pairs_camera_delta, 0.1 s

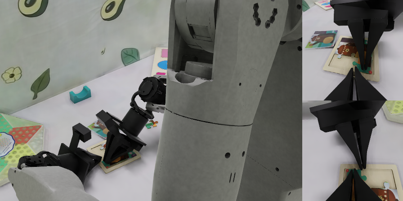R -111 151 1131, -58 82 3, -58 -43 69, 2. L -140 153 1130, 61 -4 79, 73 43 -54, 4. Camera 823, 0 -80 -61

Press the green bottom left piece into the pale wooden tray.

R: position x=+8 y=+4 z=+2 rotation rx=+0.7 ry=+0.8 rz=-0.2 grip=+1 | L: position x=+1 y=+2 z=+0 rotation rx=-0.7 ry=+0.0 rz=-0.3 grip=+1
